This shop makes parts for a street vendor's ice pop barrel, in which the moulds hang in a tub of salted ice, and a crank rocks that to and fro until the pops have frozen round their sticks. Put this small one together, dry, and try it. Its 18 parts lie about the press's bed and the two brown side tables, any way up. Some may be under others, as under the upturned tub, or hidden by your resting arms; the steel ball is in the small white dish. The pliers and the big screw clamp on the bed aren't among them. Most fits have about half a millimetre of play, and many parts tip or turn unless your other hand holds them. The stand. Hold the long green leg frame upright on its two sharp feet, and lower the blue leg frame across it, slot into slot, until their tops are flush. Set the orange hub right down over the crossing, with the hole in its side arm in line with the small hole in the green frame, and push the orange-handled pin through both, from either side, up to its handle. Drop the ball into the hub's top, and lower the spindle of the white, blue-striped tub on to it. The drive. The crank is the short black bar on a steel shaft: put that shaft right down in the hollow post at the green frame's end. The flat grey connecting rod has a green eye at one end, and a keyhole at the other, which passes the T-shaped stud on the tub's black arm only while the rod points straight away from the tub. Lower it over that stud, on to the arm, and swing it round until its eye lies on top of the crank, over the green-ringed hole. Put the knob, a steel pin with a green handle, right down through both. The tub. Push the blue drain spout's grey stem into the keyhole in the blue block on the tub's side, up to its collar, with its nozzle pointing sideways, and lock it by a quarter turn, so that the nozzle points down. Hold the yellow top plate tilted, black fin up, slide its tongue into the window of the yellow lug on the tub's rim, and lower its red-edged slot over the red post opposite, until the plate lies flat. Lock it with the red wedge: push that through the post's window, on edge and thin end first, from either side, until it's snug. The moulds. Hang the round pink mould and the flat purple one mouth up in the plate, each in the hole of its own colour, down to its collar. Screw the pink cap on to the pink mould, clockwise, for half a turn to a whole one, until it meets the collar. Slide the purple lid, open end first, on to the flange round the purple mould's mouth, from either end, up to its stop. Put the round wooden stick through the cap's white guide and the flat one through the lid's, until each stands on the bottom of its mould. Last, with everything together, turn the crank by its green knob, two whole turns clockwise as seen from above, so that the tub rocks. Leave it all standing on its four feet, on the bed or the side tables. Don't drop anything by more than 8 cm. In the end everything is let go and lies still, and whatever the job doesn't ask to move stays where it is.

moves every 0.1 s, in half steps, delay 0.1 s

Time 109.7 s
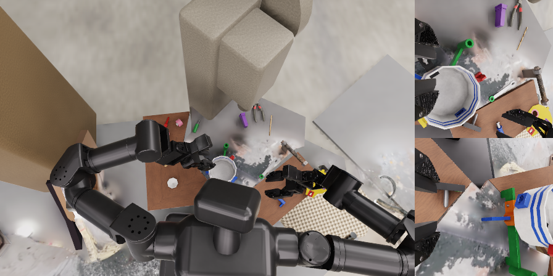C571 R562806294438579500517513598039e643708234 L501775320558580515530497405031e394718284

R490534444486498481500 L362528472511532467521e414392282
R490508476496496495500 L392542464506526481513e456422352
R497500496 L393570455503526481508e481444405
L412596470502520480500
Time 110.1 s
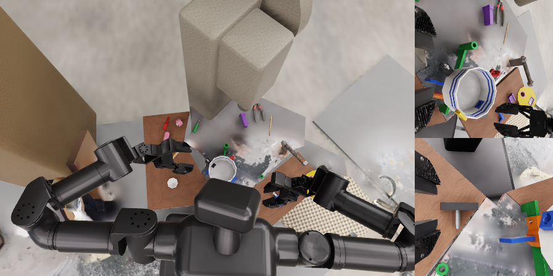C571 R561811285448585493518518597035e643709239 L483776318575565510513500401053e380707255

L422620480500516479500
L460580482497508489500
L484532491
L502500501
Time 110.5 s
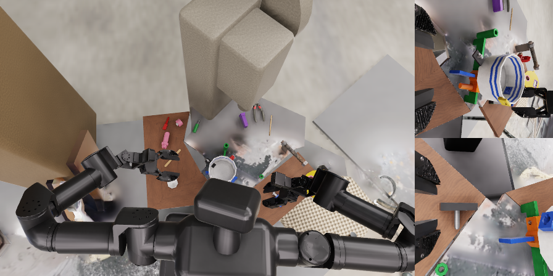C571 R561811285448585494518518597035e643709239 L471792314582557503503500400055e379708253

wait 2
R492516498
R483528498
R481530494
R489520496
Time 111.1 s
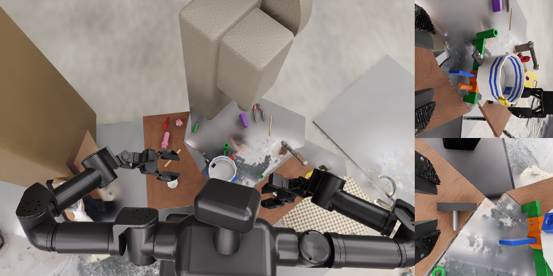C571 R559815285448585494518518597035e643710242 L471792314582557503504500400055e379708253

R492516498
R491514500
R491514500
R491514500
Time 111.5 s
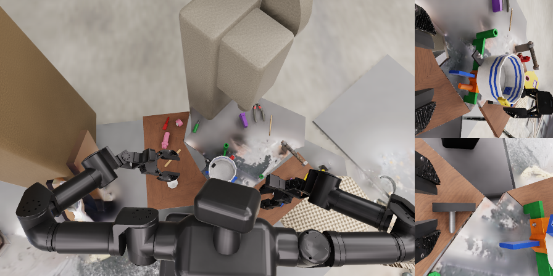C571 R557818285448585494518518597035e642711246 L471792314582557503504500400055e379708253

R492514498
R492512498
R492512498
R496506500
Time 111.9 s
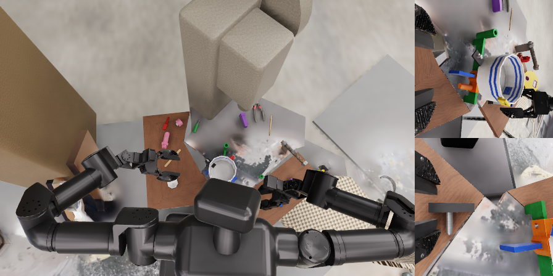C571 R555820284448585494518518597035e642712249 L471792314582557503504500400055e379708253

hold
R499500502500500500465
R499500502500500500465
R499500502500500500474
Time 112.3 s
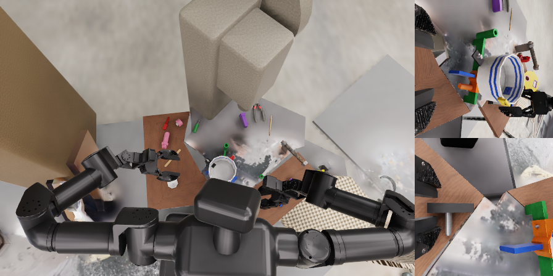C571 R555821284448585494518518597020e641712250 L471792314582557503504500400055e379708253

R499500502500500500487
R499500502500500500487
R499500502500500500487
R502500501
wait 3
R502468505499502502490 L515476506523514508500
R501436510496506503490 L533452511543528517500
R494408540481522510490 L566434513552534517492
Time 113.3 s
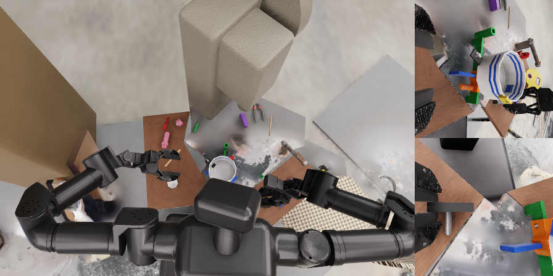C571 R556817284447585493519520596014e642711249 L473790315580560504497510401055e379708253

R492398564467534518490 L586438513552534517493
R504400589465540517490 L604444507546530516491
R506402588464542517490 L611448506541526513494
R505400587464542517490 L614452503535524510494
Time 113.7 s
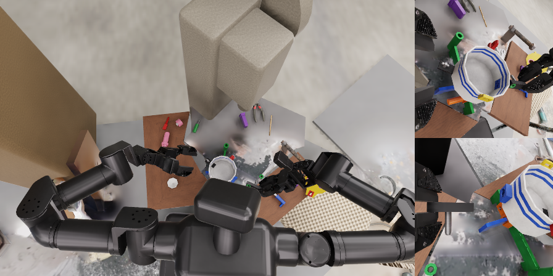C571 R554798294435574486537547580014e642707250 L490779317572568509473540412048e381711259

R505400587463542518490 L615456502533524511500
R506402585463542518490 L616460500529522509500
R507404583463542518490 L620460497528520506500e583590607
R507444554479524509490 L617468494526518507500e602578609
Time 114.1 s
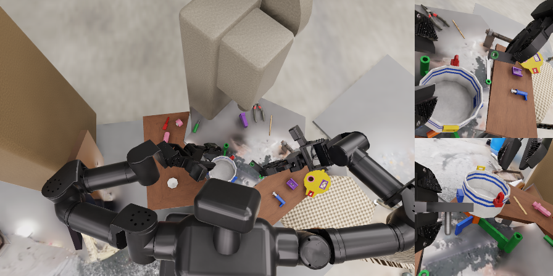C571 R554777309421560488548573548014e640704257 L513771319568572514457555428043e391725277

R507484524495508502490 L621470491522516505500
L618474492521516507500
L617476496522516510500
L568486496512510507500
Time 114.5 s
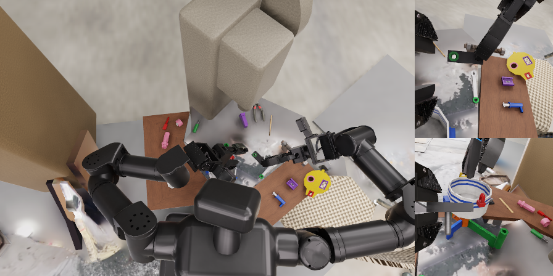C571 R555773314419557491550577540014e640703259 L536766318566572519448563443043e412735297

L523496496504504502500
L496504503
L497504501
L498504499
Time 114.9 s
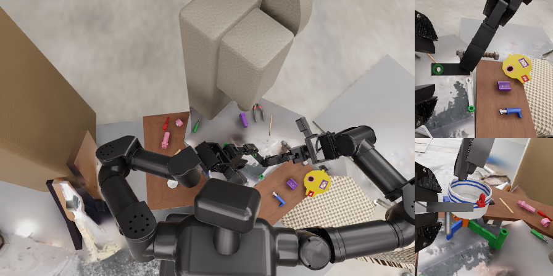C571 R555773314419557490550577540014e640703259 L542764318566573520445564447043e421734304

L498504499
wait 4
L511514504
L520524509
L524526506498502499500
L516516504
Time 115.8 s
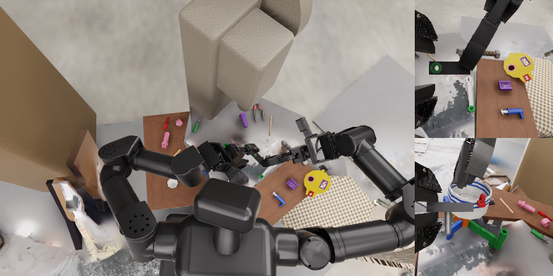C571 R555773314419557490550577540014e640703259 L544767319566573520445564447043e422735304

L513512505
L514512503
L512512502
L511510501
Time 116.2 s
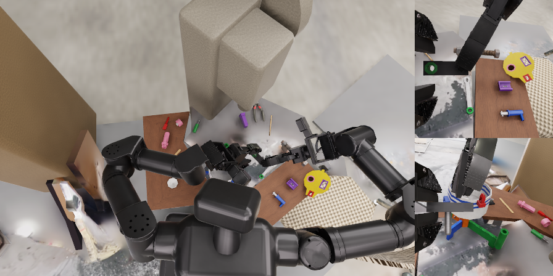C571 R555773314419557490550577540014e640703259 L547770320566573519445564447043e424737304

L508504502
L509504500
L511506501
L511508501
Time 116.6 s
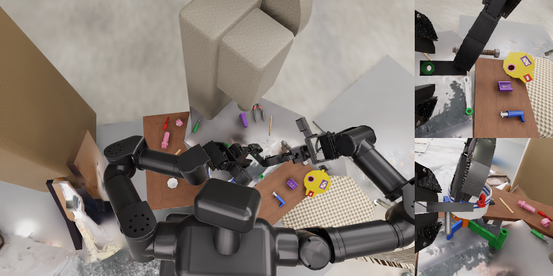C571 R555773314419557490550577540014e640703259 L548772320566573519445564447043e425737305

L508506502
L504502500
hold
L502498501500500500460
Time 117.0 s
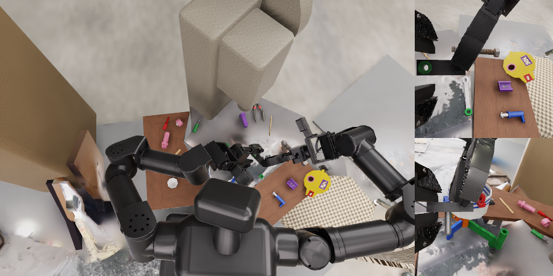C571 R555773314419557490550577540014e640703259 L549773320566573519444564446043e426738305

L502498501500500500460
L502498501500500500466
L500498500498500499480
L500498500498500499480
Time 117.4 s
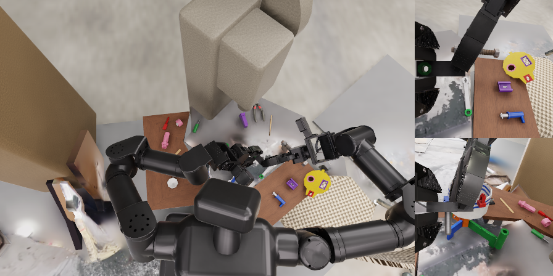C571 R555773314419557490550577540014e640703259 L549773321566573519445564446022e426738305

L500498500500500500479
hold
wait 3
R500500500503500499517
R500500500502500501517
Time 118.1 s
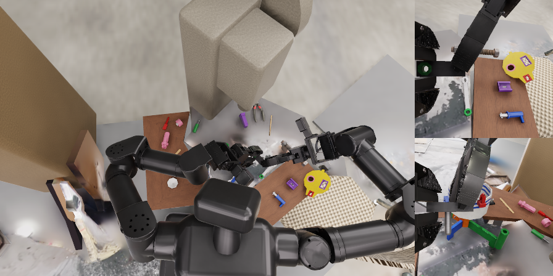C571 R554773314419557490550577540014e640703259 L549773320566573518445563446022e426738305

R500500500500500500515
R502500501500500500507
hold
hold
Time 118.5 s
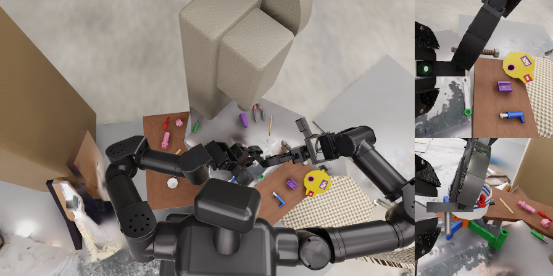C571 R554773314419557490549577541029e640703259 L549773321566573518445564446022e426738305

hold
hold
R515488501
R530478503
R543468510
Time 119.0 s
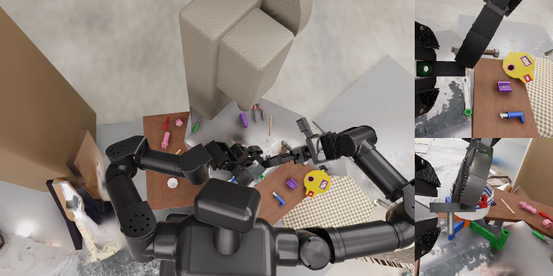C571 R556772313419557490549577540029e640703259 L549773321566573518445564446022e426738305

R544466511
R527478508
R509492505
hold
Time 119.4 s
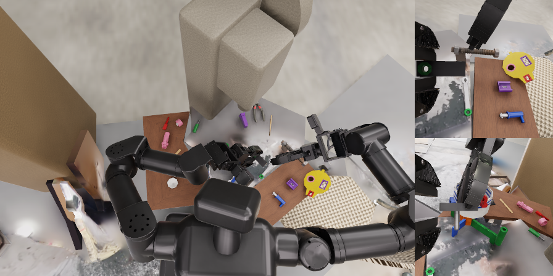C571 R563767315419557490549577541029e641702256 L549773321566573518445564446022e426738305

hold
R499500497523488499508 L461504529481488517490
R499502493547478498508 L422506555462478536490
R490502485554472502514 L405502585459472537490
R487508482555470503510 L405506585463472534490
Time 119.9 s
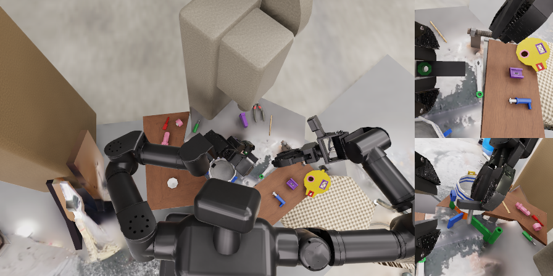C571 R564768315420560495546565561036e642703249 L539775326551585509441543432022e427733307

R487526477554472502514 L404532580462472536490
R488538475552472501510 L408546575462474536490
R488560473552472501511 L438562550471482528490
R487576474551472503507 L463566530481488517490
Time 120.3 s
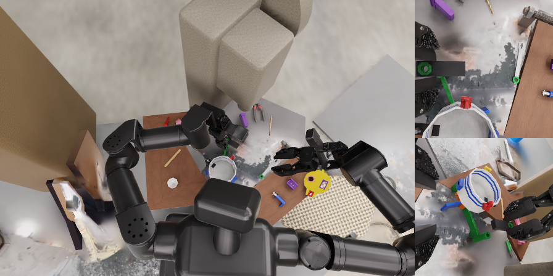C571 R563773314421561505530532590050e643706237 L521782341528596493449509415022e429726311

R489596474546474503500 L484542507489496508490
R494606478542478503500 L493516501
R498570483520488502500
R501528487
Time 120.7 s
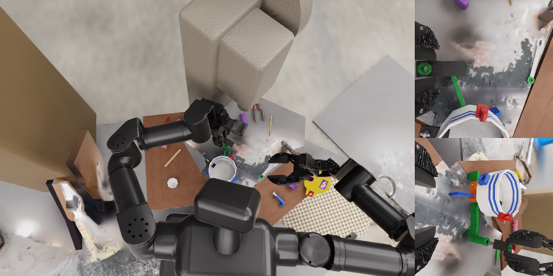C571 R562790311419558511513500599055e643709235 L517789344523596488451501413022e431727312

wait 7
L501502498
hold
L501502498
L503502499500498500490
L503504499
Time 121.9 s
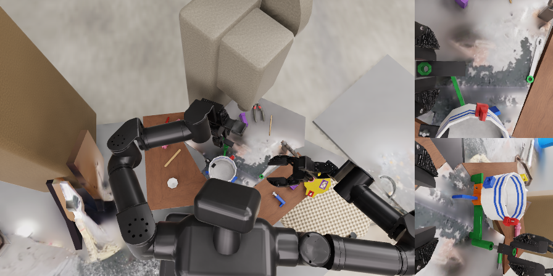C571 R562792310419558510513500599055e643709236 L517789343523596487451500413022e431727312

L502506501
L500508500
L500508500
L499508502
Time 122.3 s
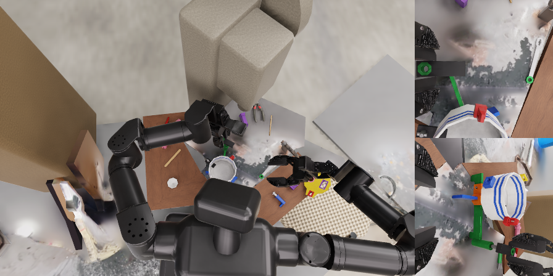C571 R562792310419558510513500599055e643709236 L518790343524596487452500412022e431728311

L499508502
L499512502
L499514502
L497516501
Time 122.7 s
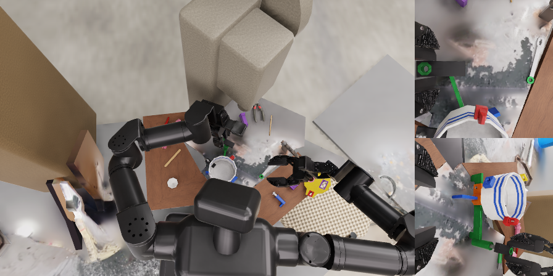C571 R562792310419558510513500599055e643709236 L518792343524596487452500412022e431728311

L498516499
L498514499
L498514499
L498514499
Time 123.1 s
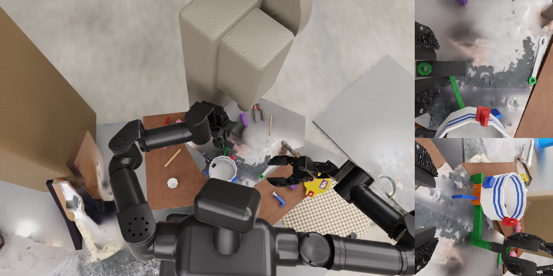C571 R562792310419558510513500599055e643709236 L518794343524596487452500412022e431730311

L498512499
L500514500
L500516500
L498514499
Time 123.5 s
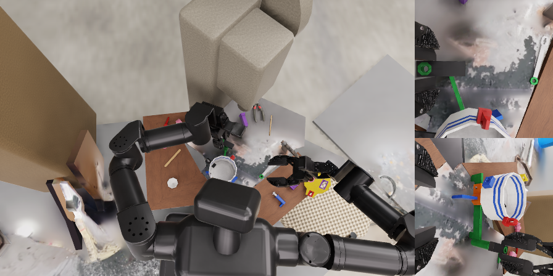C571 R562792310419558510513500599055e643709236 L518796343524596487452500412022e432730311

L498512499
L498516499
L500500500
L500500500
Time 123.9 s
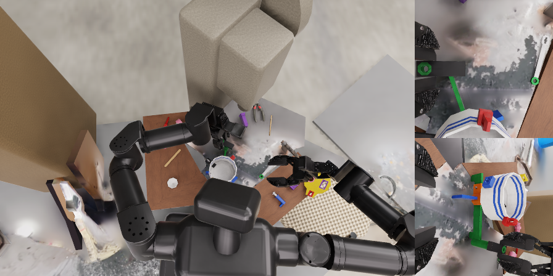C571 R562792310419558510513500599055e643709236 L518797343524596487452500412022e432731310

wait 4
L500504500
L500504500
hold
hold
L498508499
L498510499
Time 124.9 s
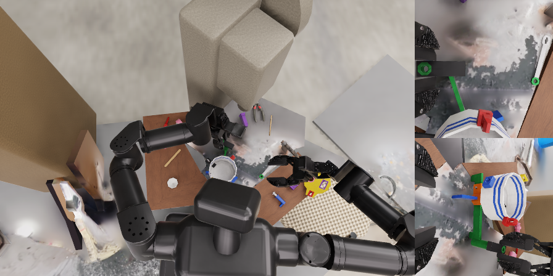C571 R562792310419558510513500599055e643709236 L518797343524596487452500412022e432731310

L498508499
L498506499
L496506498499502502490
L496506498
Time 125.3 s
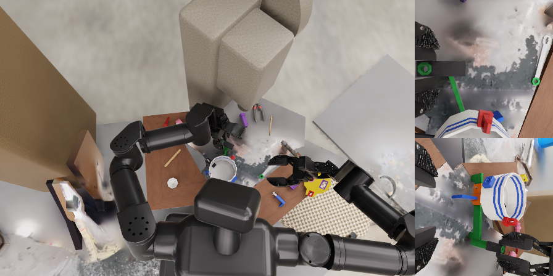C571 R562792310419558510513500599055e643709236 L518798343524596487452500412022e432731310

L496504498
L499502497
L499506497
L499508497
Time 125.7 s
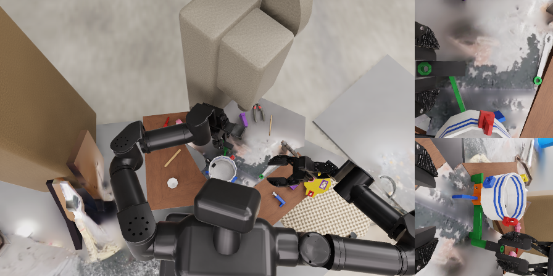C571 R562792310419558510513500599055e643709236 L518798343523596487451500413022e432731310

L500500500
L500500500
hold
hold
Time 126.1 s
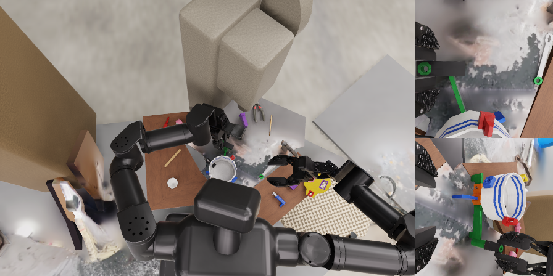C571 R562792310419558510513500599055e643709236 L518799343523596487451500413022e432731310

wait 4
L500500500500500500517
L500500500500500500517
L500500500500500500515
L500500500500500500507
hold
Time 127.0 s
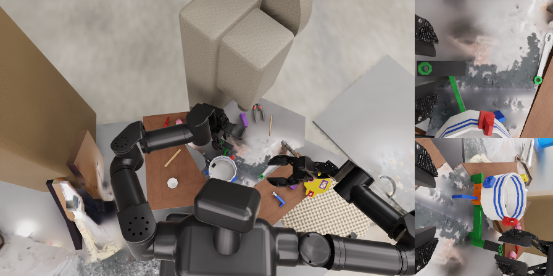C571 R562792310419558510513500599055e643709237 L518799343523596486451499413036e432731310

hold
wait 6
R508516507506480485494 L491466504
R513532514512460470494 L483430511
R517532527516452463489 L454438521503478481506
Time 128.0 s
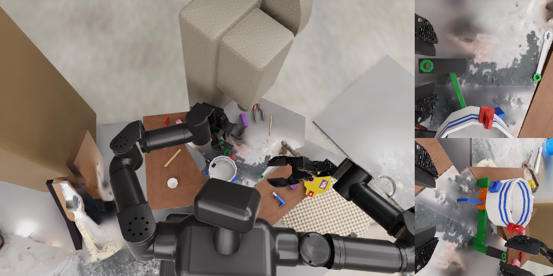C571 R562795309423563503502498600053e643709241 L516795343522596485451498413037e429731309

R521532528515452460491 L431468522501458464506
R520532527514452462487 L404500488495448459510
R520532527516454463491 L406502460496446457508
R520534527516454463490 L408506427495450459510
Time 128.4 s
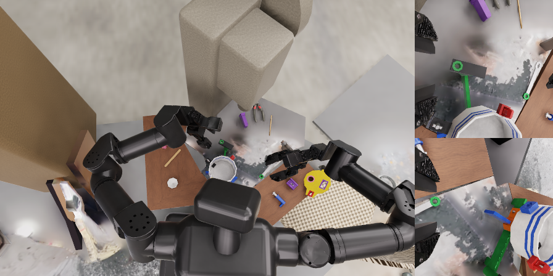C571 R566803313445582487466492594041e640708257 L503789344548588496478508403044e409733295

R518532526513452464494 L410506410496454461507
R519532524513452464500 L421506395495460468507
R520534522514452462500 L424508392495464472500
R511520513508472477500 L454510429496480486500
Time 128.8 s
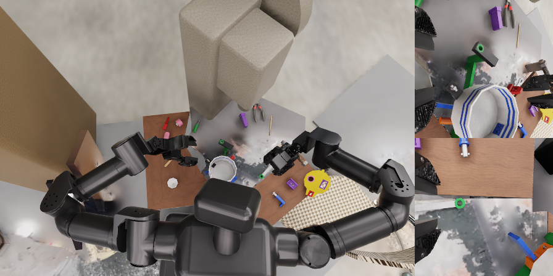C571 R570810318475595482434497575034e635707271 L488788327569571515512509401053e386726264

R502504505503494495500 L459518429493486492500
R505498503 L475504445499488490500
R505498503 L453514415493482487500
L450508395494476481500
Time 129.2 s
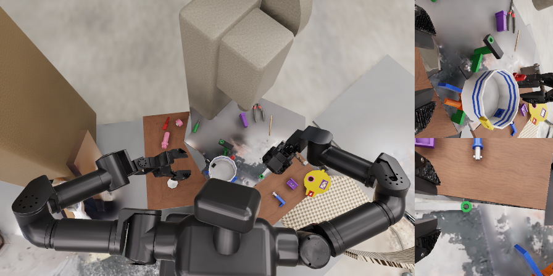C571 R570812318482597482428499570034e633706275 L481788316574564523524506403055e380699256

L438518372492474482500e517412498
L462514415492484489500e510462503
L482514463494496499500
L496504498
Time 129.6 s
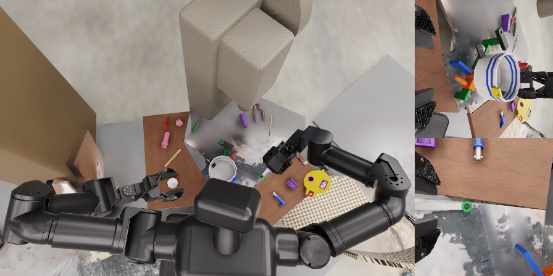C571 R571812319482597482428499570034e633706275 L473790298577556531537500407055e382684255

hold
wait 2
R497518496497500501500
R494530494496500503500
R494536490
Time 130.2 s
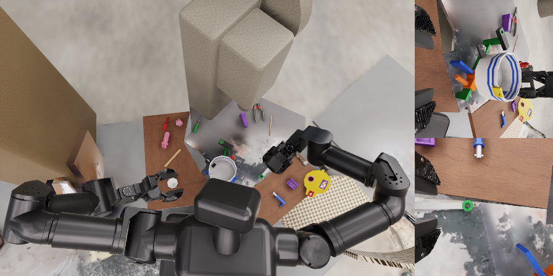C571 R570813319481597482429499570034e632707276 L473790298576557531537501407055e382684255

R498524492496500503500
R498520495
R497518496
R497518494
